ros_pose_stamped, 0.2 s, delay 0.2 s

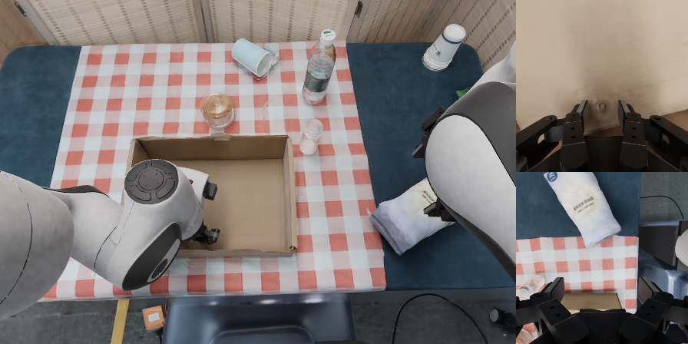R 326 -264 305, -1 0 -100, -100 5 1, 85. L 319 132 34, 1 1 -100, -30 -95 -1, 35. Camera 147 -2 765, 40 -2 -92, -3 -100 1
right_pose: {position: {x: 0.3257, y: -0.2636, z: 0.3052}, orientation: {x: 0.690, y: -0.724, z: -0.004, w: 0.002}}
right_gripper: {position: 0.0849}
left_pose: {position: {x: 0.3186, y: 0.1320, z: 0.0340}, orientation: {x: -0.989, y: 0.150, z: -0.002, w: 0.004}}
left_gripper: {position: 0.0353}

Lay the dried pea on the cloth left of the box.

left_pose: {position: {x: 0.3170, y: 0.1333, z: 0.0221}, orientation: {x: -0.989, y: 0.145, z: -0.001, w: 0.002}}
